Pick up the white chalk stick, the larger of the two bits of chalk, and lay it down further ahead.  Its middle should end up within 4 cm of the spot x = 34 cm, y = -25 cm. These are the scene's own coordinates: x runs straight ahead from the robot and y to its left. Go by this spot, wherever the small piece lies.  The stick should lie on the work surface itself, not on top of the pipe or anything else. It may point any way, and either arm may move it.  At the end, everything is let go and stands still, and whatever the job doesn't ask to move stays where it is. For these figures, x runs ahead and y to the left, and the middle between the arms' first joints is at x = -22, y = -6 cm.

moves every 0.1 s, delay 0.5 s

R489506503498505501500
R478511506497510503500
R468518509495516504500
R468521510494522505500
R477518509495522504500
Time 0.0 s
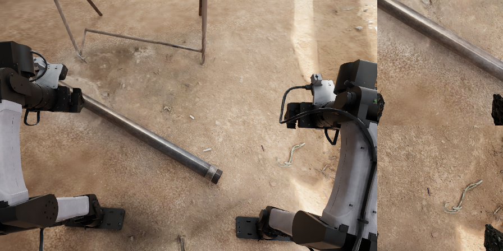C559 R586630337504588547600498495094 L412629347500587550600501499094

R479519508496524504490
R477520507496526504490
R478518506496523503495
R477521507496524503491
R476523506495525503491
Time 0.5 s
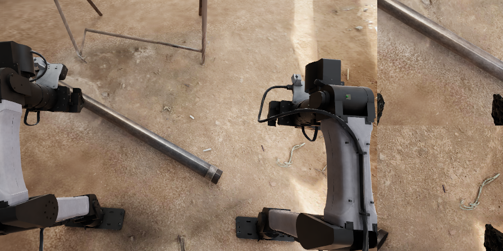C559 R574635339504591541599501488094 L412629347500587550600501499094

R478520504496522503495
R477522504496523503491
R476524503495524503491
R478522502495521502495
R477525501495522502491
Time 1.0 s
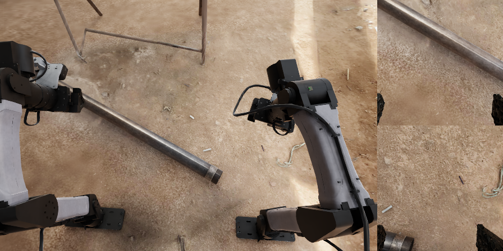C559 R563643342507594533594505466078 L412629347500587550600501499094

R476527500495523503491
R480524499495520502495
R478527499494521502491
R476530498494522503491
R478527496494520503500
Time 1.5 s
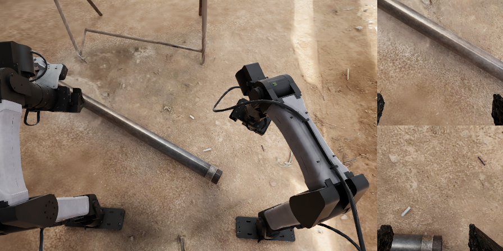C559 R551652345508597525584507446065 L412629347500587550600501499094

R476531495493520504494
R475532495492521505494
R478530494492519504500
R477533492492519504500
R477536490492521504500
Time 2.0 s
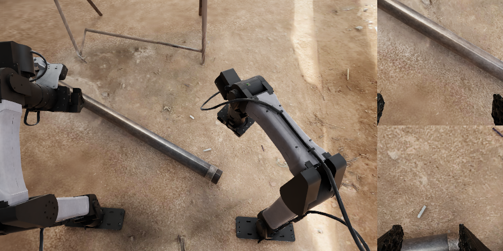C559 R541662346509598518569507428050 L412629347500587550600501499094

R480532490492518504500
R481535490491519504500
R483533491492518504500
R485532490492517503500
R488526490493513502500
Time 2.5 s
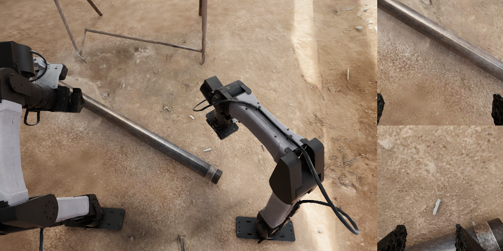C559 R532673347506599511552507415045 L412629347500587550600501499094

R492522490494509501500
R495520490495506500500
R496519489495504500500
R497518489495503499500
R498516489495502499500
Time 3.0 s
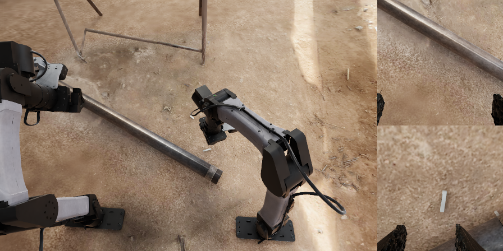C559 R525685346501600505534504406045 L412629347500587550600501499094

R499516490495502498500
R499516489495502498500
R499516489494502498500
R500513488494501498500
R501510489494501498500
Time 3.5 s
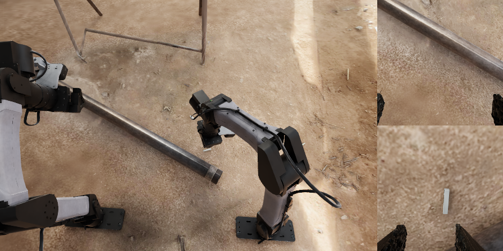C559 R522690346499600504528505404045 L412629347500587550600501499094

R503508488495501498500
R503507488495501498500
R503507488494501497500
R503505489495501498500
R502505489495500498500
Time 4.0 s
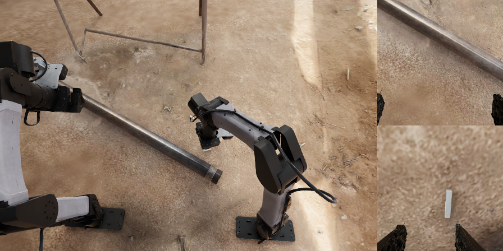C559 R521693346498600504527505404045 L412629347500587550600501499094

R502505489495500498500
R503505489495500497500
R503505489494500497500
R503505488494500497500
R503505488494500497500
R503504489495500497500
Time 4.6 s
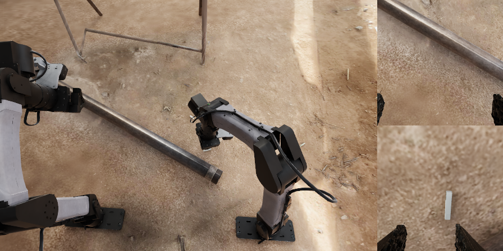C559 R521694346498600504526505404045 L412629347500587550600501499094

R503504489494500497500
R503504489494501497500
R503504489494501497500
R503504489495501498500
R503504489495500498500
R503504489495500498500
R503504489495500497500
R503504488495500497500
R503504489495500497500
R504504489495500497500
R504504489495501497500
R504504489495501497500
R504504489495501497500
R506505487495500497500
R508507486495500497500
R508507486495500498500
R507507489496500498500
R505506492
R504504493
R504505494
R503506494
R503505495
R503507494
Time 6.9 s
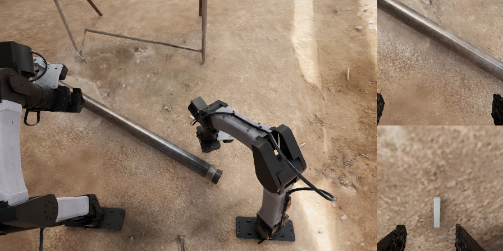C559 R522697343500600502526502404045 L412629347500587550600501499094

R503507495
R503507495
R503508495
R503510495497500499500
R504511494497500499500
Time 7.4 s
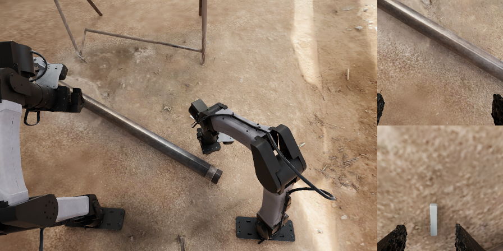C559 R522699343500600502526502404045 L412629347500587550600501499094

R504513494496500499500
R503514494496500499500
R500500500500500500500
hold
R501500500
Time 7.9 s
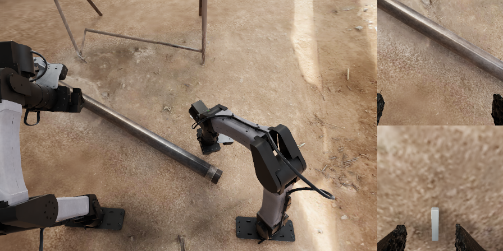C559 R522701343499600503526503404045 L412629347500587550600501499094

R501499500
R501497500
R501497500
R501496500
R501495499
R502494499
R502493499
R502492499
R502492499
R502492499500500500460
R502492499500500500460
R502492499500500500478
R501492499
R501492499
R501492499
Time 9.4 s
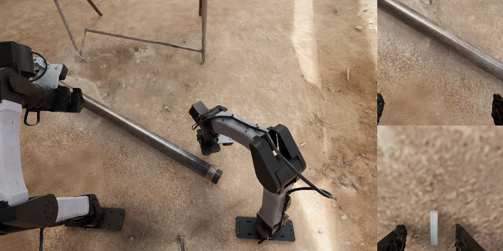C559 R522702343499600503526503404033 L412629347500587550600501499094

R502482501
R503471503
R508458517503500501496
R514449529506500501496
R522455537507500501496
R525465537508499499496
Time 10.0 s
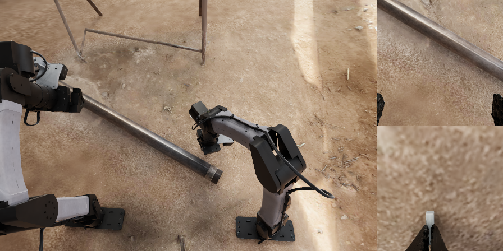C559 R522701343499600503526503404004 L412629347500587550600501499094

R525476533507498498496
R523484534507497497496
R522488538507497497496
R522493541507497497496
R523501543506497497496
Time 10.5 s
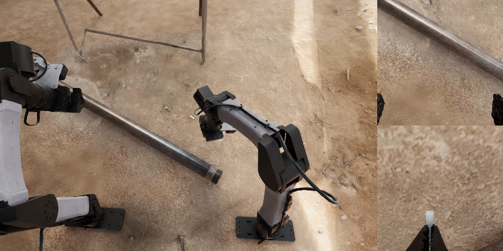C559 R524689354495599510524511403004 L412629347500587550600501499094

R522505544507497497496
R520505546508498498496
R518505549509498499496
R518505553511498499496
R518506552511498499496
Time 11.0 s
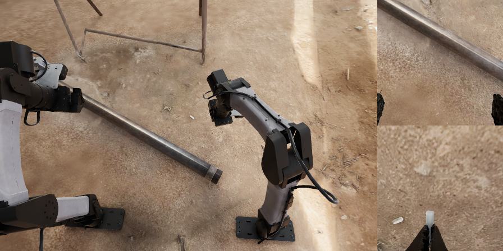C559 R532681367494598520523521405004 L412629347500587550600501499094

R518509552511498499496
R517511553511497500496
R516511552511497500496
R515515550509498500496
R512517545507498500496
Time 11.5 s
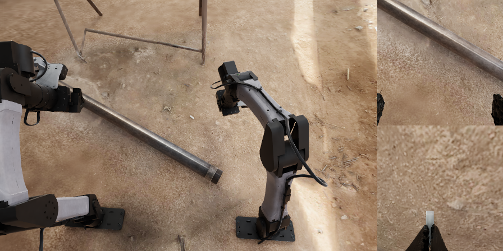C559 R540683382495596527523528407004 L412629347500587550600501499094

R509518540505497500496
R507517532503497501496
R506512525503497501496
R504512519503498501496
R503513516503498500496
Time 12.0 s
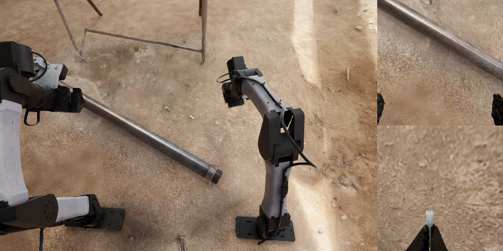C559 R548688397496593536523536409004 L412629347500587550600501499094

R502514516503498500496
R503515515
R503515515
R504514515
R504514515
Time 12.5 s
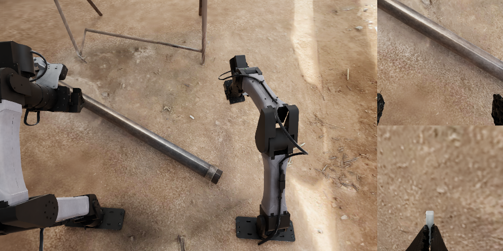C559 R550692405495593537524537410004 L412629347500587550600501499094

R504513513
R503511512
R503509511
R502508510
R502508510
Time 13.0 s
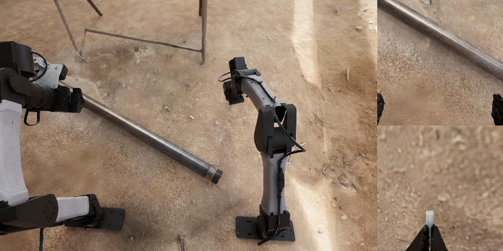C559 R550696406495593537525537410004 L412629347500587550600501499094

R503508509
R503509509
R502509509
R503509509
R503509509
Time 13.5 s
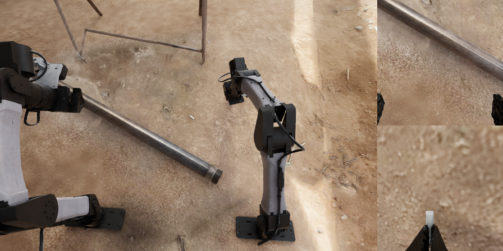C559 R550697407495592538525538411004 L412629347500587550600501499094

R503509509
R503509509
R503509509
R503509509
R503509509
R502507508
R501501506
R499498505
R499498503
R499498503
R499498502
R499499502
R499499502
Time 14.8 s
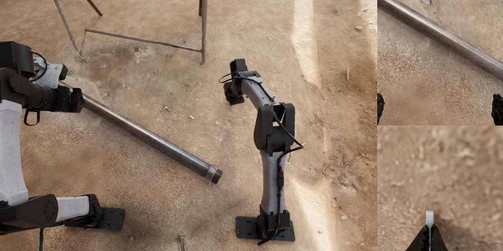C559 R551699409495592538525538411004 L412629347500587550600501499094

R499499502
R499499502
R499499502
R499499502500500501514
R499499502500500501514
R499499501500500500511
hold
R501501498
R501501498
R500498498499500500514
R501495498499500500514
R501483496499500500513
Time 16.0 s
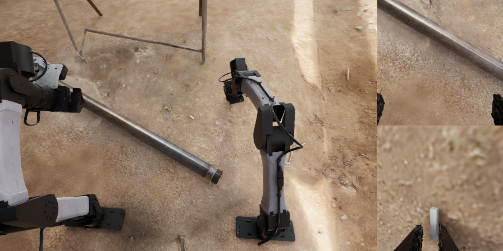C559 R551699410494592539525540412017 L412629347500587550600501499094

R502473492498500500506
R504458481498500499513
R505446470498500499510
R507440461498500500512
R507434458500500500507
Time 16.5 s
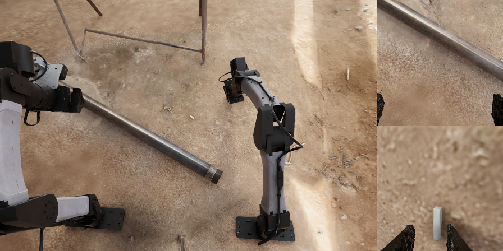C559 R551698410494591540525540412032 L412629347500587550600501499094

R506451466
R505474474
R504493480496500499500
R504499482495500499500
R503497484496500499500
